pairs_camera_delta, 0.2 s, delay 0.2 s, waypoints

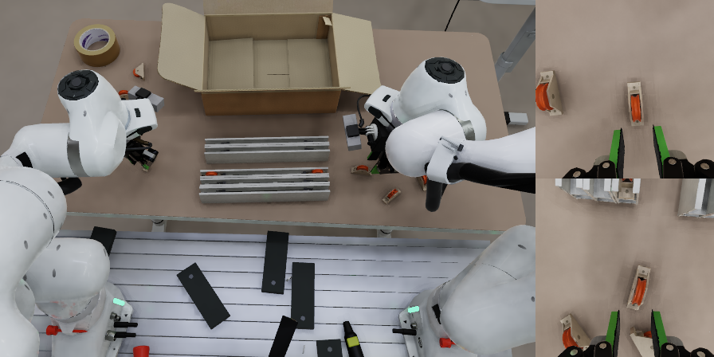R 255 -36 1101, -15 44 88, -12 -89 43, 33. L -301 -41 1101, 5 34 94, 92 36 -18, 31. Camera 1026, 0 -43 -90

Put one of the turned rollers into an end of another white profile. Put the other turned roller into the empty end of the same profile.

R: position x=+5 y=+0 z=+0 rotation rx=+0.2 ry=-0.8 rz=+17.1 grip=-1 | L: position x=+0 y=+2 z=+0 rotation rx=+0.0 ry=-0.5 rz=-0.2 grip=+1
